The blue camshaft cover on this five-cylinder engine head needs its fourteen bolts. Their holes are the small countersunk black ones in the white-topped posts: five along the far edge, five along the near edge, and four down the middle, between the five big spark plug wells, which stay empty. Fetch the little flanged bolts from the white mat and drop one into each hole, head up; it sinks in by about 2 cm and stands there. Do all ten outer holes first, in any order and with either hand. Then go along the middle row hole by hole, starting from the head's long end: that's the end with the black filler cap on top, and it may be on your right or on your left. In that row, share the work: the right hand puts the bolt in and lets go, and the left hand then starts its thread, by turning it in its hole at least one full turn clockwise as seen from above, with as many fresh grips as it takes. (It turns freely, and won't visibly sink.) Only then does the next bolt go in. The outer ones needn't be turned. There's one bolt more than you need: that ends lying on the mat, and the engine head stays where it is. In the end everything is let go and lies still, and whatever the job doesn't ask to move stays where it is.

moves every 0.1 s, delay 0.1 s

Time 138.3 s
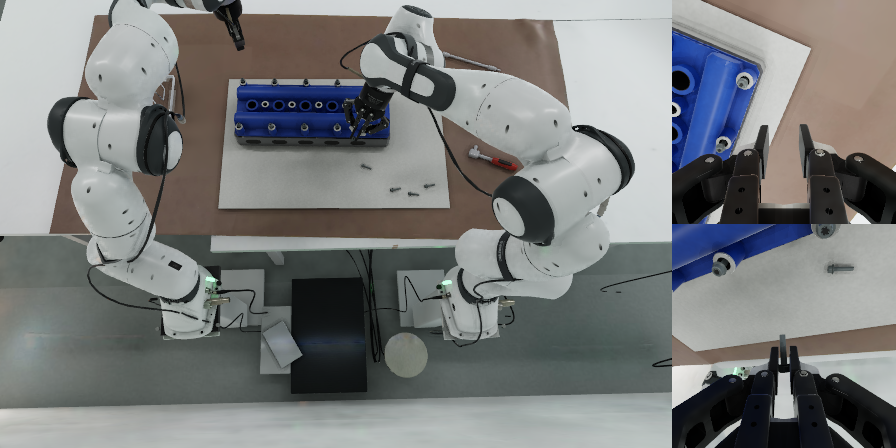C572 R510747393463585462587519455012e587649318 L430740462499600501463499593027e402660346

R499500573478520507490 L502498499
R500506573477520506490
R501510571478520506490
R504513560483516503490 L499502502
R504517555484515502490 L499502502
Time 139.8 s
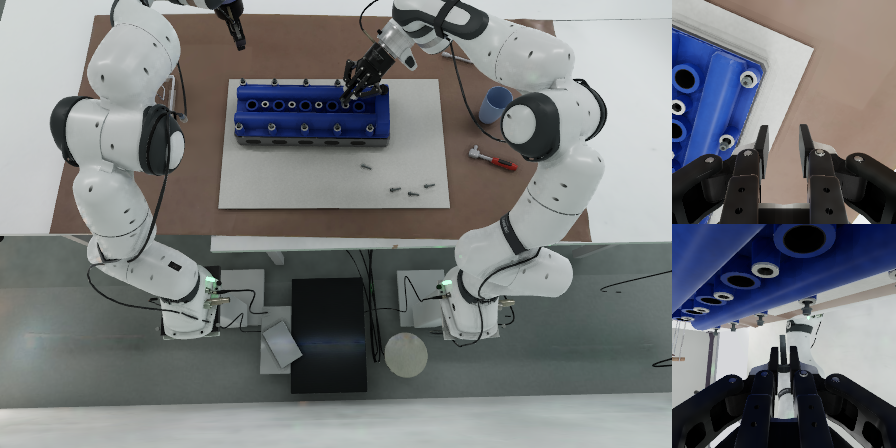C572 R503747420433552446564504423012e601669358 L431740462499600500463500593027e403661346

R511523529495508498490
R511522528496508497490
R511522528496508497490
R511521527497508497490
R511520527497508497490
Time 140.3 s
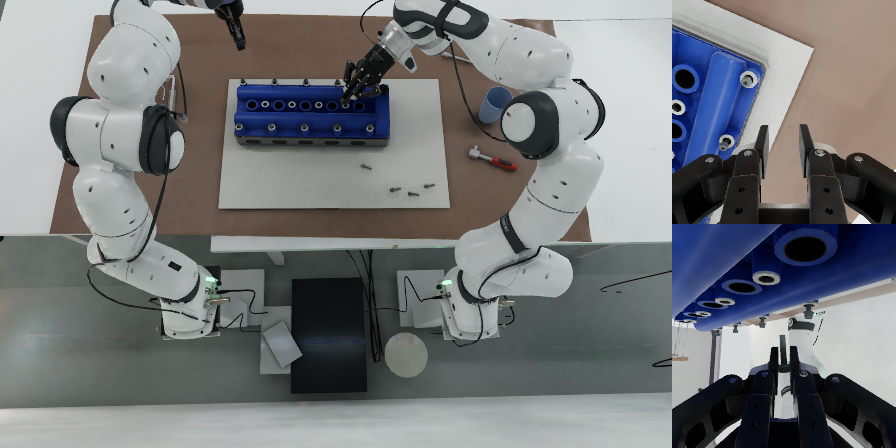C572 R503749421432550446563502423012e602671359 L431740462499600500463500593027e403661346

R511520527497508497490
R511520527497508497490
R511520527497508497490
R509518524498506498490
R505514517498504499490
R501509509
R500505503
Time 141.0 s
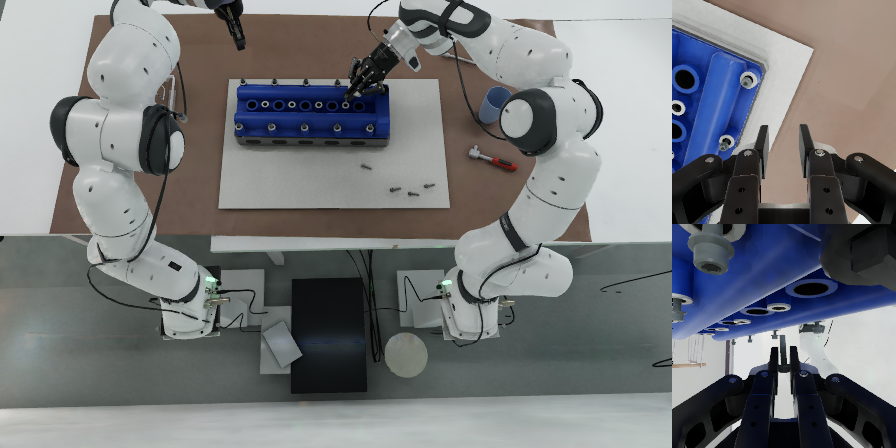C572 R506753427430549449558499419012e603674362 L431740462499600500463500593027e403661346

hold
R502499498502499498490
R503499498502499498490
R504499497
R503499497
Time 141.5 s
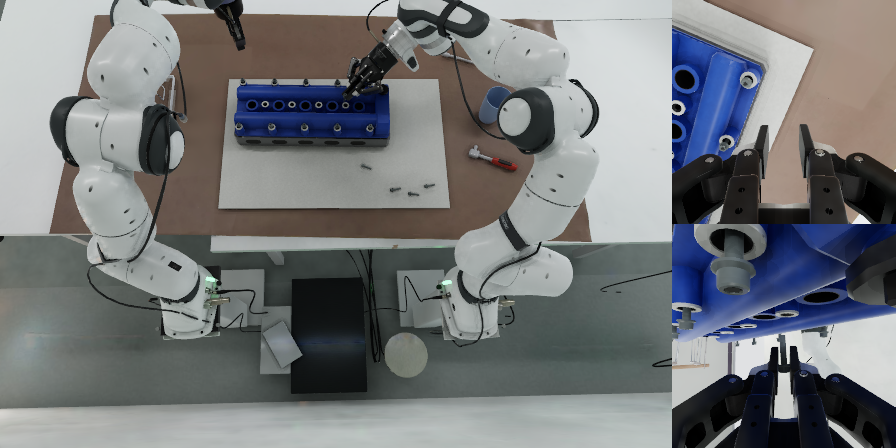C572 R505754428429549449558499418012e603676363 L431740462499600500463500593027e403661346

R503499497
R502499497
R502500496
R502501496
R502502496
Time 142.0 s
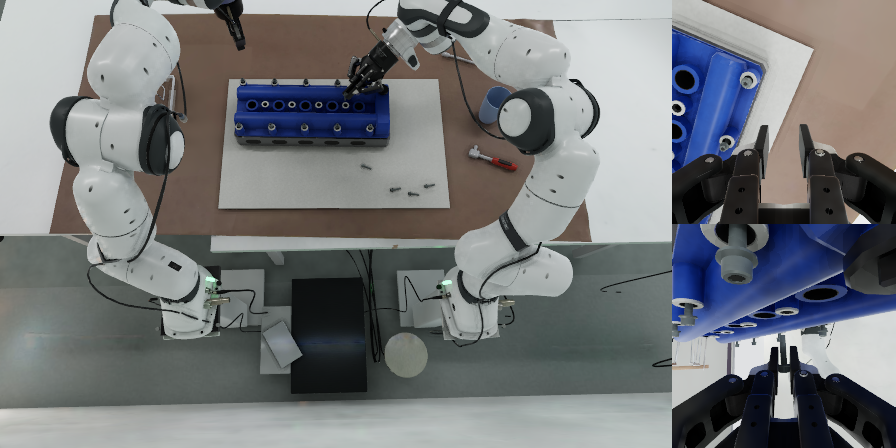C572 R506753428430550450558499418012e603675363 L431740462499600500463500593027e403661346

R502502497
R502501498
hold
hold
hold
